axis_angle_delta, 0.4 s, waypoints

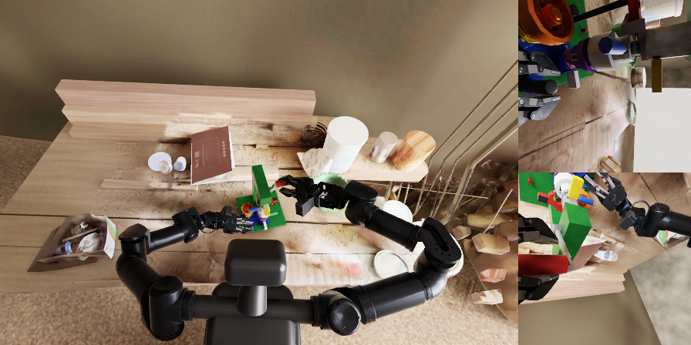R 459 -97 353, 45 80 -40, 49 15 86, 41. L 403 34 57, 5 -92 -38, -100 -5 0, 29. Camera -110 -7 1276, 56 0 -83, 4 -100 2

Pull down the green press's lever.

right position: -3.5 -1.1 -3.3; rotation: 0.27 -0.96 0.00 12.6; gripper: 4.0
left position: 0.0 0.0 0.0; rotation: 0.73 0.19 0.65 0.4; gripper: 2.8
